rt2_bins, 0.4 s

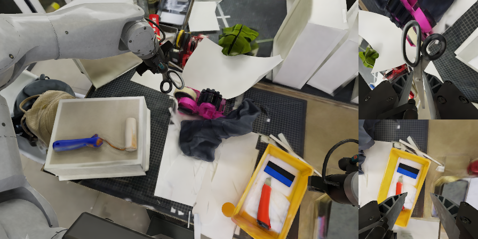R 314 -374 165, 14 1 -99, 5 -100 0, 49. L 566 181 171, 33 -16 -93, -75 55 -36, 20. Camera 103 -37 787, 42 14 -90, 32 -95 0

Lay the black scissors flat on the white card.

0 128 128 128 128 128 128 100 174 168 80 110 118 177 255
